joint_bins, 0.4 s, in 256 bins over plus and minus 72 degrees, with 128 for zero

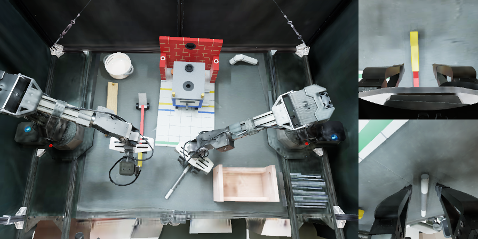R joints 11 20 15 16 41 129, -134 -27 19, -22 18 -96, -61 -79 -1, 37. L joints -12 -2 33 -5 60 82, -71 171 72, -7 2 -100, 4 100 2, 45. Camera -256 16 965, 33 -1 -95, -1 -100 1

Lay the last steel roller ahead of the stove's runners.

128 128 128 128 128 128 152 130 123 120 134 154 136 185
